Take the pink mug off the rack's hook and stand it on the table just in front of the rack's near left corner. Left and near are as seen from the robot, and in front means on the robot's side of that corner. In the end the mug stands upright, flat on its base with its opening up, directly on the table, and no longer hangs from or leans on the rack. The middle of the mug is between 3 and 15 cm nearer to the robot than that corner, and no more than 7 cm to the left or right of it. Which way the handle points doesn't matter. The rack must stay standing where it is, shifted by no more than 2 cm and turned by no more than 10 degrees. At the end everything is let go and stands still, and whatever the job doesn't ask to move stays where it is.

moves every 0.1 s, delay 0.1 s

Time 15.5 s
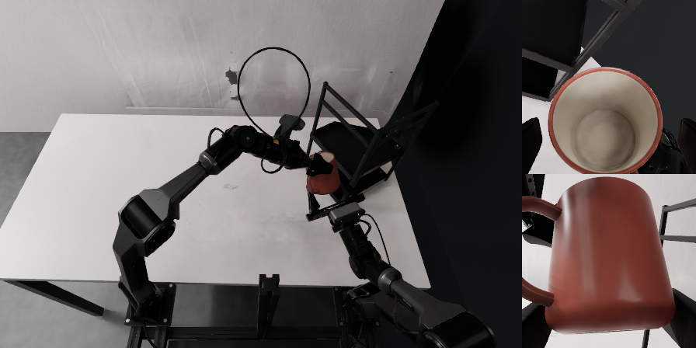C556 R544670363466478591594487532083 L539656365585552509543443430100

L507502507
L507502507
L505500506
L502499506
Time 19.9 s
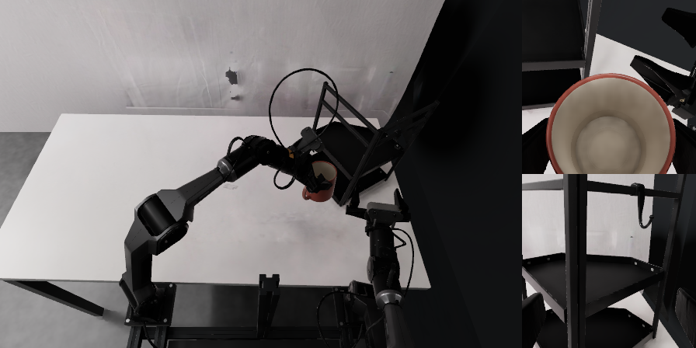C556 R585677361522497597597491477099 L545670364576564512530482406081

R536481491508516499500 L524536497510503504490
R523486494506510500500 L517524499507502502490
R524486492506511499500 L517524499506502502490
R529486489507513499500 L520526499507502502490
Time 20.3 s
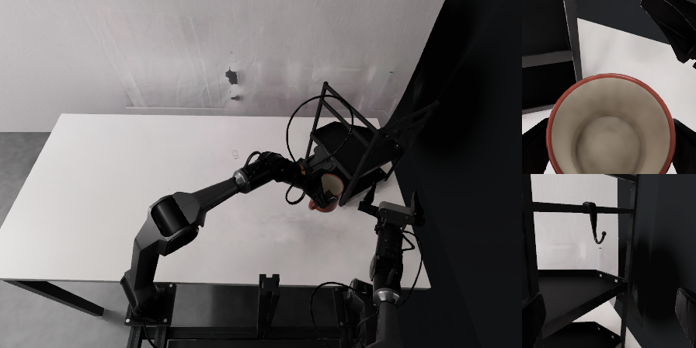C556 R594673358536491593593492463099 L552681362574566514526491404081

R535484487507515499500 L524531498507502502490
R525487490506511499500 L518522498506502501490
R524488489506511499500 L519522498505501500490
R526487486506512499500 L522523498505501500490
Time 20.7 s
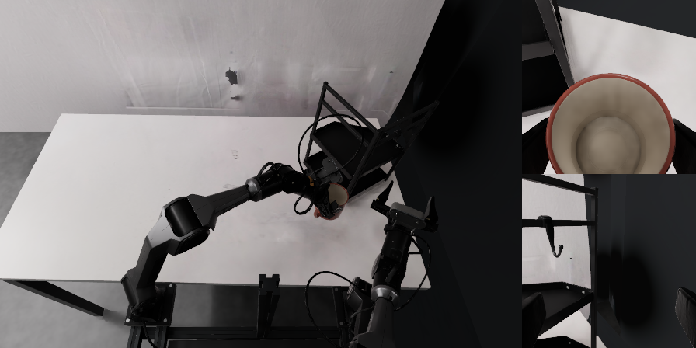C556 R603670355549486586586494450099 L558691360572568514524495403081

R533486482506515499500 L526528498505501500490
R524489487505511499500 L520520498504500500490
R512492494504506499500 L521519498503500499490
R504494498502502499500 L522516500503499497490
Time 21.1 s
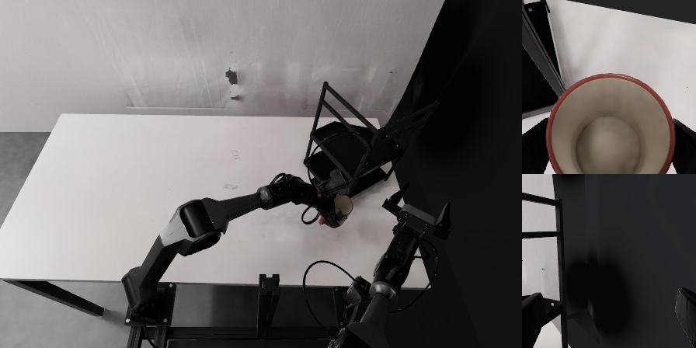C556 R611667350559482578579496439099 L563702358571569514522498402081

R502495498 L523515500503499497490
R501496499 L520513499502499498490
R501497499 L517510500
R501497499 L515506501502499497490
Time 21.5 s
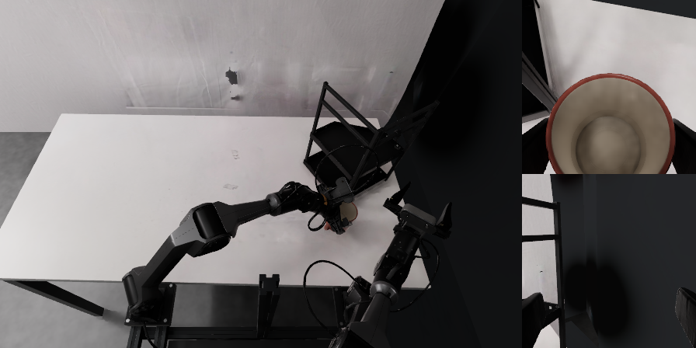C556 R612667350560481578579496439099 L569710357570569515522499402081

R501498499 L513504501502499497490
L511502501502499497490
L510500501502499497490
L510499501502499497490
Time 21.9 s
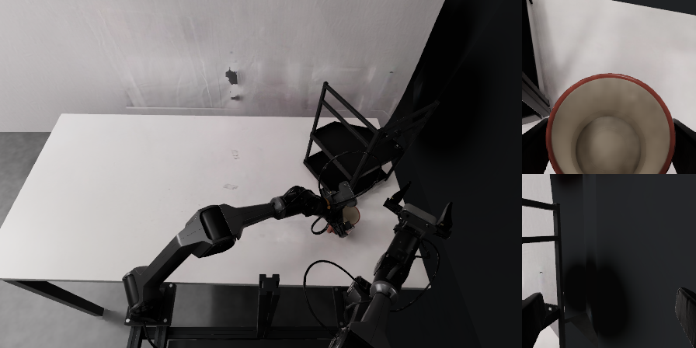C556 R612666350560480578579496438099 L571714356571569515522499402081

L510499502502499498490
L510499502502499498490
L509499502502500498490
L506497501
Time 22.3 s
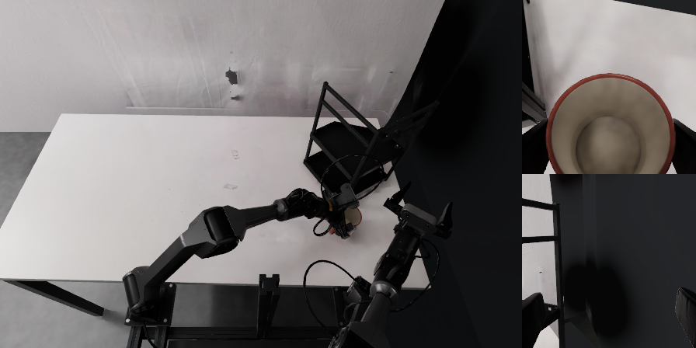C556 R612666350560480578579496438099 L573716356571569515522499403081

L505495501
L504493501502499498490
L504493501502499498490
L504493501502500498490
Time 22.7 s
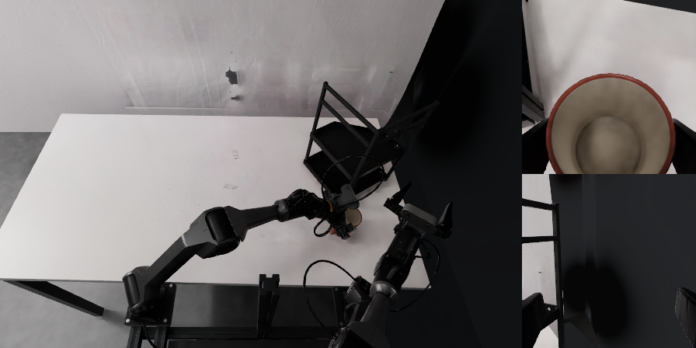C556 R612666350560480577578496438099 L574717356571569515522499403081

L504493501502500498490
L504493502
L503495501
L501497501
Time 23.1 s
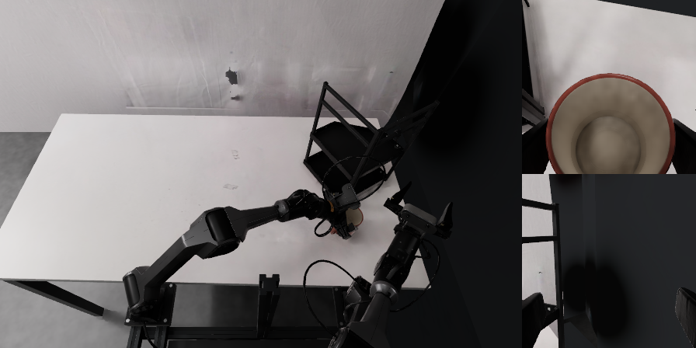C556 R612666350560480577578496438099 L575715356571568516522500402081

hold
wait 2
L500503500
L500506500
L500506500
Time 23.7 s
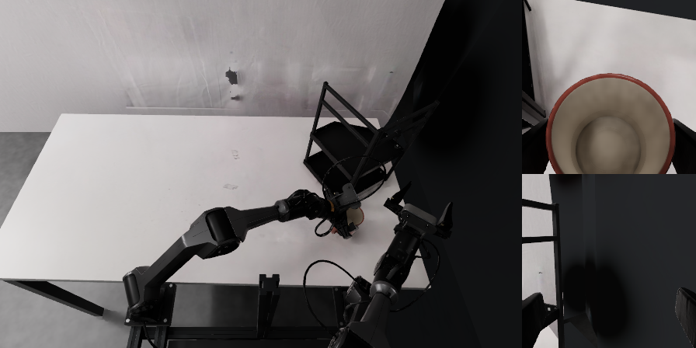C556 R612666350560480577578496438099 L575715356572567517522500403081

L499509500
L499512499
L498513498
L498514498
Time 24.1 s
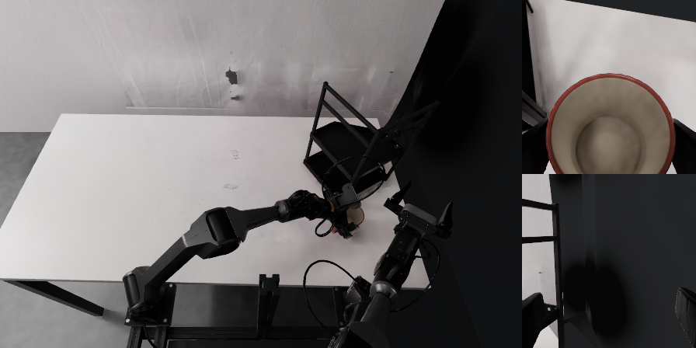C556 R612666350560480577578496438099 L575715357572567518523501403081

L498513498
L499513498
L499513498
L499513498
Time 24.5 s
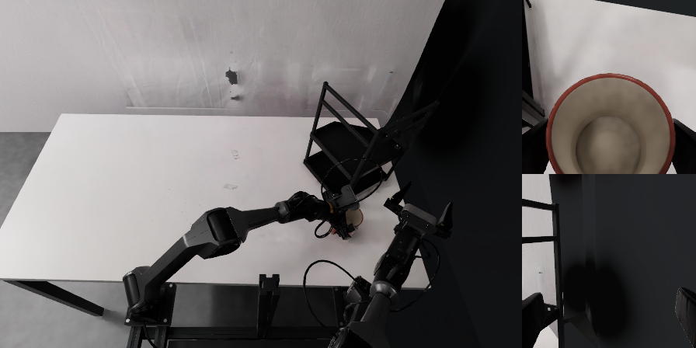C556 R612666350560480577578496438099 L575718357572567518523501403081

L498513498
L498512498
L498512498
L498513498
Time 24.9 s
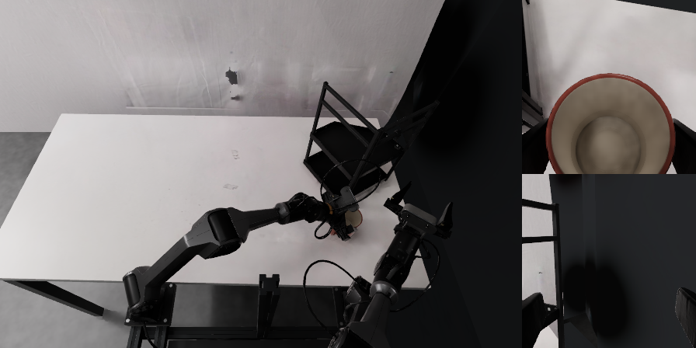C556 R612666350560480577578496438099 L575719357573566518523501403081

L498514497
L498514497
L497514497
L497514497
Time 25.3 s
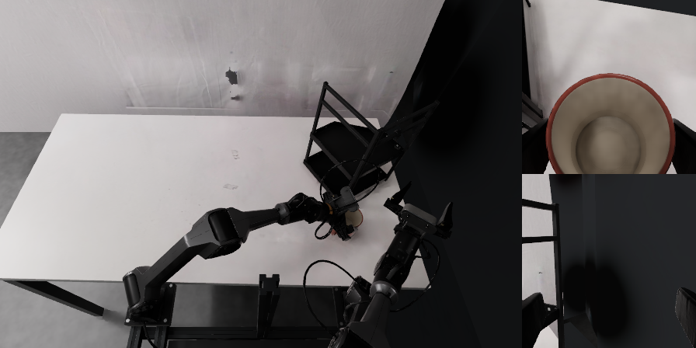C556 R612666350560480577578496438099 L576719357573565518523501403081

L496514497
L496514497
L496514497
L496513497
L496512497
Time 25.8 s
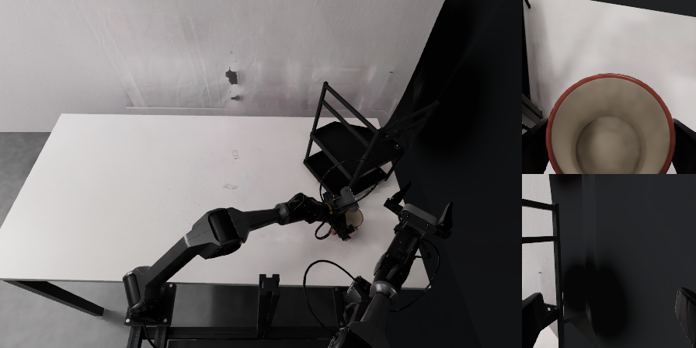C556 R612666350560480577578496438099 L576720357574565518523501403081

L500500500500500500490
hold
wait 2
L500501500500500500520
L500501500500500500520
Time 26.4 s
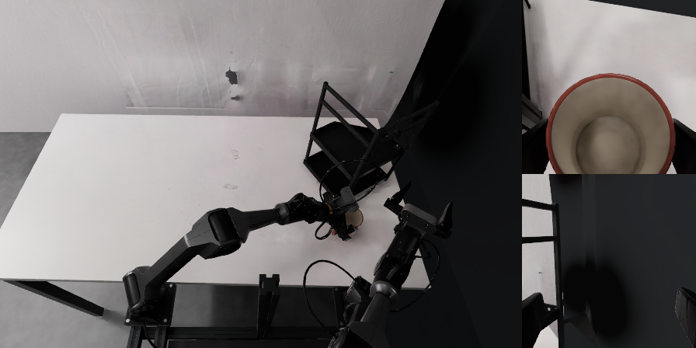C556 R612666350560480577578496438099 L576720357574565518523501403082

L500501500500500500517
L501495500
L502489501
L503489501
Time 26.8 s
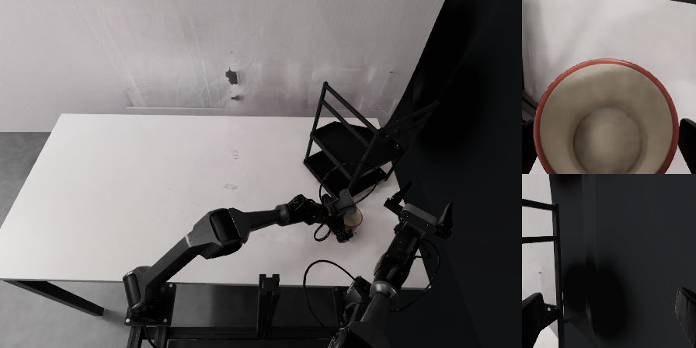C556 R612666350560480577578496438099 L575723357572567517523500403099

L502490501
L496485499
L491480498
L481472495
L473467495
L468464494
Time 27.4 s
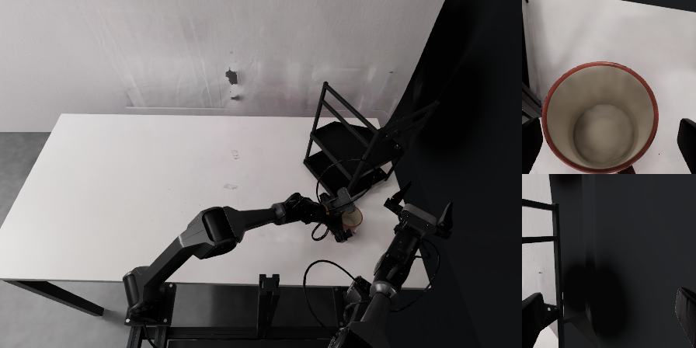C556 R612666350560480577578496438099 L571717354573566517522500402099

L466462495
L476474500
L487487504
L495498505
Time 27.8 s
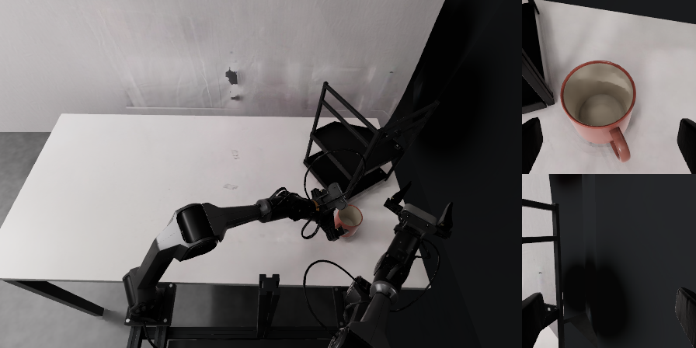C556 R612666350560480577578496438099 L563706352574565517522501402099

L496503504
L496502505
L497502505
L498500504
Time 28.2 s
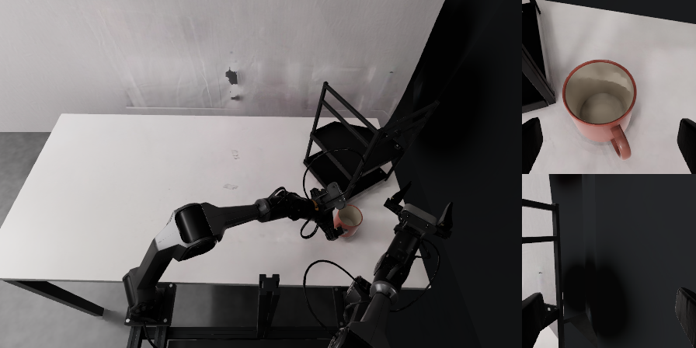C556 R612666350560480577578496438099 L562706352574565517522501402099

L498500503
hold
hold
hold
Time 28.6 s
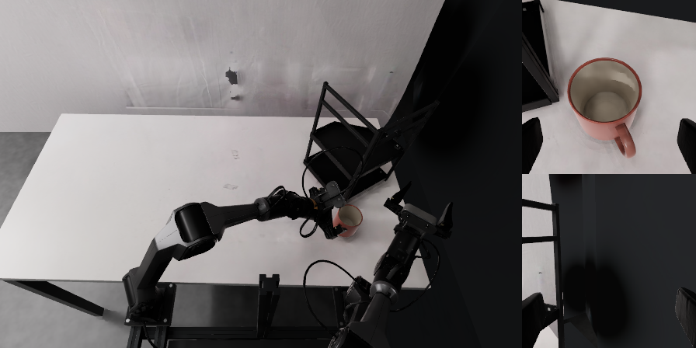C556 R612666350560480577578496438099 L562706353574565518523501403099

hold
hold
hold
hold
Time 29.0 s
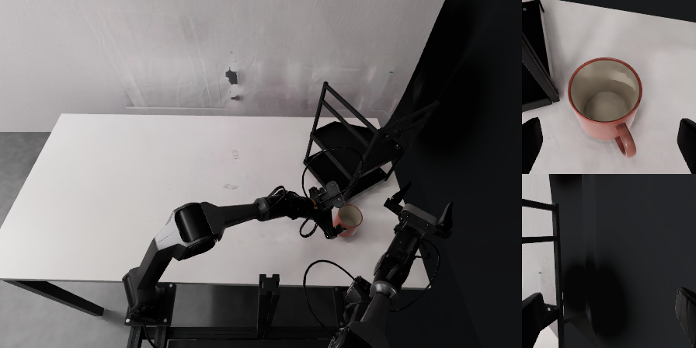C556 R612666350560480577578496438099 L562706353574565518523501403099

hold
hold
hold
hold
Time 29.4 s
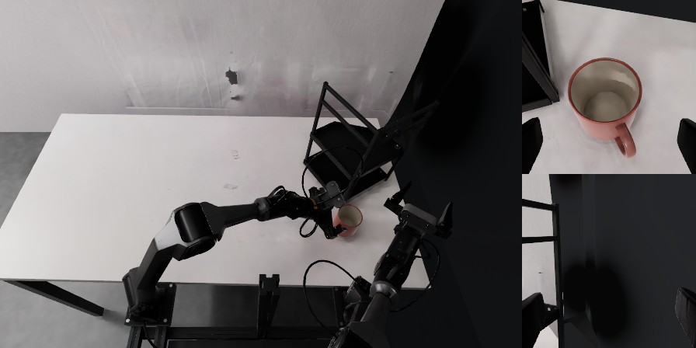C556 R612666350560480577578496438099 L562706353574565518523501403099

hold
hold
hold
hold
